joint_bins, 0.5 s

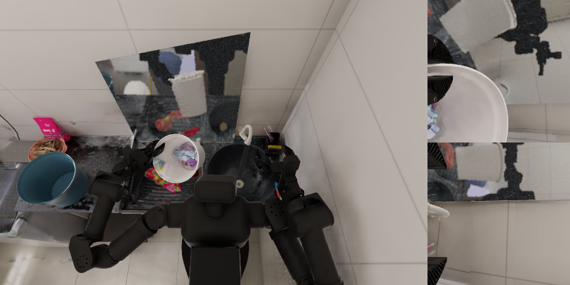R joints -92 -159 12 -159 -169 32 -9, 266 -229 470, 95 14 -27, 14 -99 0, 105. L joints 61 50 79 -145 78 26 -29, 362 278 318, 73 -65 -20, -68 -74 -6, 15. Camera -173 4 1275, 50 1 -87, 0 -100 0

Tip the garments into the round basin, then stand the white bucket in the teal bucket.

128 128 128 128 128 128 128 255 124 134 100 119 109 104 135 0
